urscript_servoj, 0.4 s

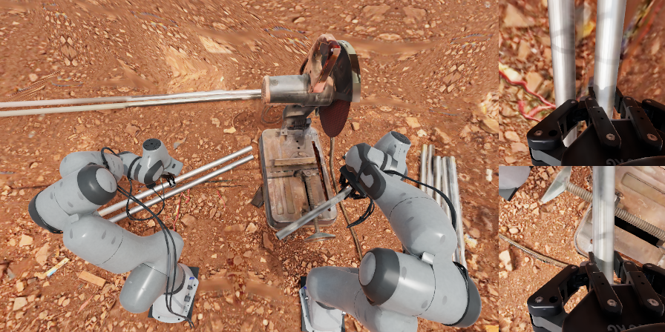R joints 2 -19 -16 -144 6 112 38, 360 -361 231, -18 23 -96, 80 60 -1, 28. L joints -109 -27 130 -141 46 151 40, 446 417 19, -1 0 -100, 84 54 -1, 28. Camera -106 13 1249, 48 2 -87, 8 -100 2
servoj([0.0264, -0.3304, -0.2826, -2.5143, 0.1057, 1.9526, 0.6719]) # right
rq_move(174) # right
servoj([-1.9094, -0.4732, 2.2740, -2.4607, 0.8063, 2.6320, 0.6962]) # left
rq_move(172) # left

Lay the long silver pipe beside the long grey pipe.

servoj([0.0450, -0.3939, -0.2471, -2.5764, 0.1255, 1.9664, 0.7476]) # right
rq_move(255) # right
servoj([-1.9184, -0.4773, 2.2842, -2.4586, 0.8100, 2.6351, 0.6927]) # left
rq_move(254) # left
